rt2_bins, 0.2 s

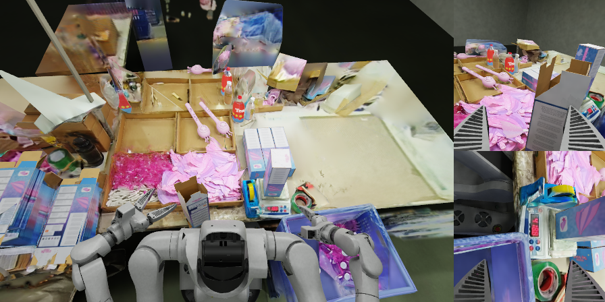R 189 -365 181, 51 25 -82, 85 3 53, 119. L 226 252 335, 75 -57 -34, -57 -81 12, 119. Camera -173 9 1280, 56 -2 -82, 0 -100 3

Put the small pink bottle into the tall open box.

0 124 124 128 117 130 140 3 125 123 120 131 128 117 3
